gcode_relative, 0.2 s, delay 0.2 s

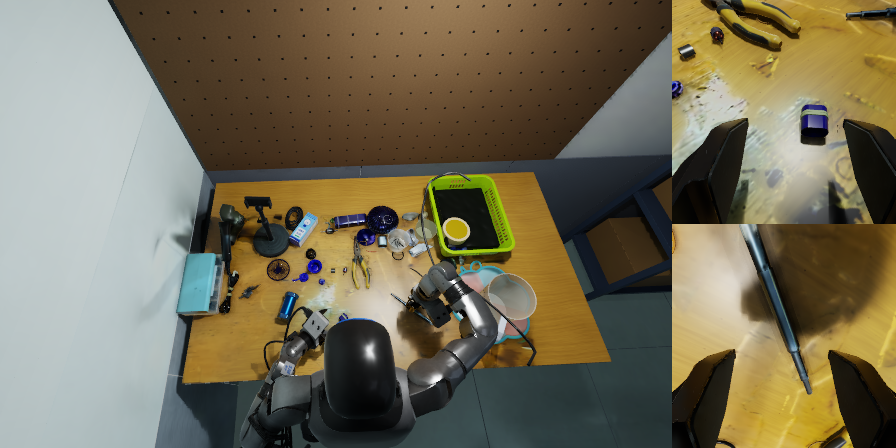R 232 -209 64, -4 -2 -100, -48 88 0, 52. L 202 49 53, 60 -66 -45, -73 -68 2, 54. Camera -10 50 1037, 47 -2 -88, -4 -100 1

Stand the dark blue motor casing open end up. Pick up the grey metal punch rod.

T1 G91 G1 X-0.9 Y0.9 Z-2.2 A0.3 B0.4 C1.1 S51.2
T2 G91 G1 X0.8 Y-3.8 Z-2.4 A-0.1 B-0.3 C-0.6 S53.2
